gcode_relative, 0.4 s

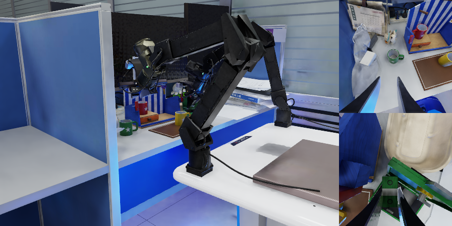R 399 -156 56, 41 5 -91, 11 -99 0, 25. L 306 264 175, 74 -21 -64, -27 -96 -1, 29. Camera -442 910 365, 65 -71 -25, -74 -68 0

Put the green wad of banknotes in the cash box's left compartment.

T1 G91 G1 X-0.8 Y-3.5 Z-6.5 A0.0 B0.0 C0.0 S18.4
T2 G91 G1 X0.0 Y0.0 Z0.0 A0.0 B0.0 C0.0 S30.2
